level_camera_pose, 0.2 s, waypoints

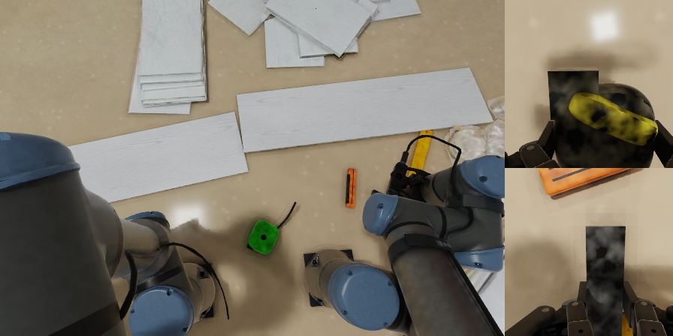R 405 725 77, -2 100 -5, 42 5 91, 33. L -540 677 -184, 0 100 0, 12 0 99, 82. Camera 761, 0 97 24, 100 0 0
R601681269498600495542505591033 L365669204500600500512500599082

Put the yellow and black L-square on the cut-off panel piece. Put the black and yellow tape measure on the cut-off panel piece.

R600673267498600498542502591000 L364668204500600500512500599043
